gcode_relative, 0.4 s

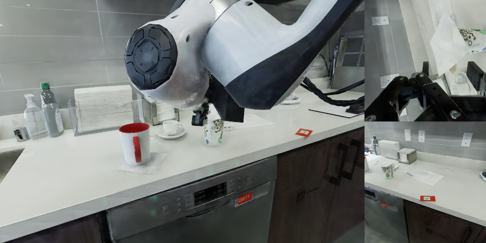R 499 129 189, 70 -63 -33, -23 24 -94, 54. Camera 37 400 302, 88 -37 -31, -40 -92 -4

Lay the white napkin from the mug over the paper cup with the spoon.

G91 G1 X0.1 Y-0.2 Z-0.9 A-0.1 B0.0 C0.0 S54.7
